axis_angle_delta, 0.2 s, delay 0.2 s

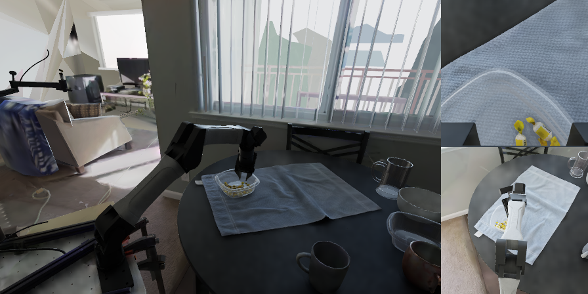R 556 140 63, 35 42 -84, 65 -75 -10, 25. Camera 7 -527 587, 50 77 -40, 84 -54 0

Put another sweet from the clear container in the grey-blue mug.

position: 0.8 0.5 -1.4; rotation: -0.39 -0.20 -0.90 1.9; gripper: 2.4
